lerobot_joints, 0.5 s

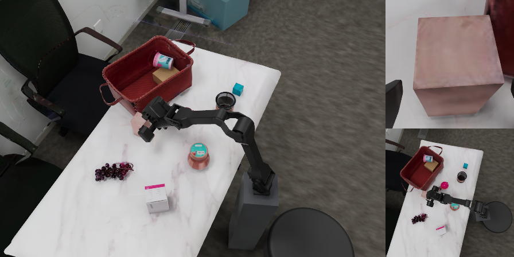R joints -23 114 79 -5 0 1, 498 -216 99, 69 -30 -66, -41 -91 0, 77. Camera 229 579 1298, 5 -55 -84, -100 -9 0
{"j1.pos": -23.3, "j2.pos": 114.4, "j3.pos": 78.5, "j4.pos": -5.3, "j5.pos": 0.3, "j6.pos": 0.7, "grip.pos": 90}

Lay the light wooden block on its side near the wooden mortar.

{"j1.pos": -23.3, "j2.pos": 117.3, "j3.pos": 81.0, "j4.pos": -4.9, "j5.pos": 0.0, "j6.pos": 0.3, "grip.pos": 91}
